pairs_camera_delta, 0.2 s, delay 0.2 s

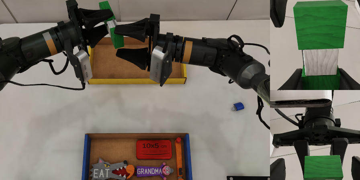R -30 -107 616, -98 -15 12, -1 -55 -83, 67. L -66 -160 649, 88 -41 26, 1 55 83, 35. Camera 857, -2 -40 -92

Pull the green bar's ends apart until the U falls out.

R: position x=-2 y=-5 z=+3 rotation rx=-0.3 ry=+0.3 rz=+1.2 grip=+1 | L: position x=+0 y=+0 z=+0 rotation rx=+0.0 ry=-0.1 rz=+0.0 grip=-35
